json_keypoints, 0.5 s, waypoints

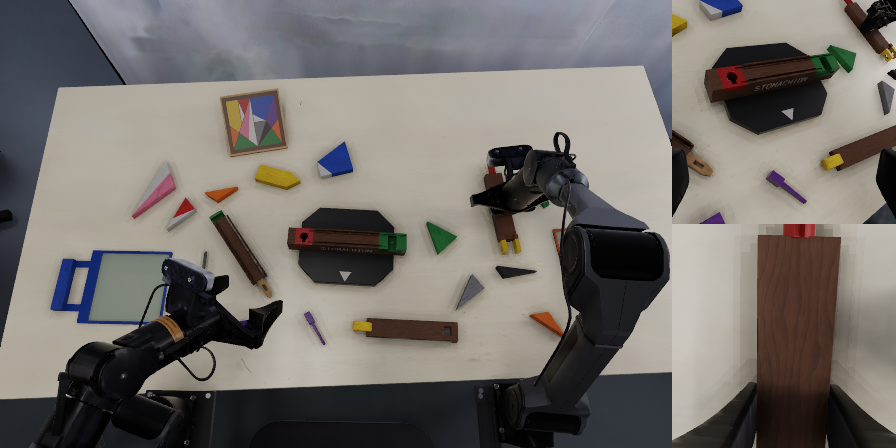R 388 -339 21, 12 0 -99, 6 -100 1, 34. L 171 140 221, 53 -56 -63, -47 -82 33, 100. Camera 7 6 907, 37 0 -93, -3 -100 -1
{"right": {"points": [373.6, -338.5, 140.5, 386.8, -311.6, 21.3, 390.0, -365.4, 21.7]}, "left": {"points": [106.8, 207.3, 297.2, 142.9, 91.1, 240.8, 198.8, 189.4, 201.3]}}

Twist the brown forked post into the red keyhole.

{"right": {"points": [374.0, -331.5, 160.8, 389.5, -319.7, 42.0, 390.9, -339.6, 41.9]}, "left": {"points": [110.1, 218.5, 282.5, 163.0, 112.8, 227.6, 190.9, 199.5, 181.9]}}
